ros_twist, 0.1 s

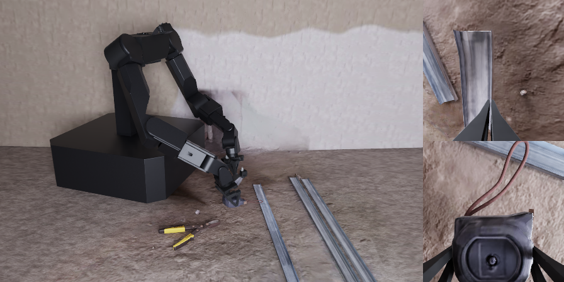R 475 -178 66, 25 24 -94, 69 -72 0, 81. L 411 81 62, 21 -16 -97, -98 -3 -21, 2. Camera 904 -1604 878, -32 88 -34, 94 34 0

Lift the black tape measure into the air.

right_twist: {linear: {x: -0.003, y: 0.003, z: 0.018}, angular: {x: 0.00, y: 0.00, z: 0.00}}
right_gripper: {position: 0.041}
left_twist: {linear: {x: -0.009, y: -0.026, z: 0.000}, angular: {x: 0.01, y: 0.01, z: -0.03}}
left_gripper: {position: 0.000}
